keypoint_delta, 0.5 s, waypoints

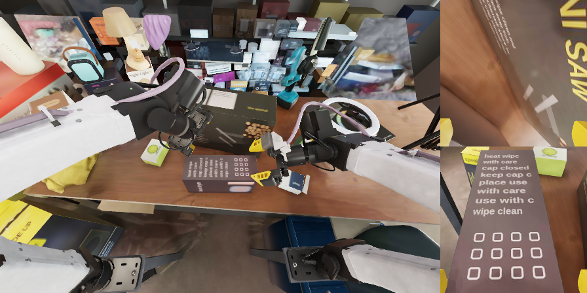R 109 407 210, -89 45 4, 3 -3 100, 83. L -60 378 294, 24 85 46, 50 -52 70, 81. Camera 562, 2 84 55, 100 -2 0

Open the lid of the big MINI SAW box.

R492503498500492487494497497 L514489506495495510513503493
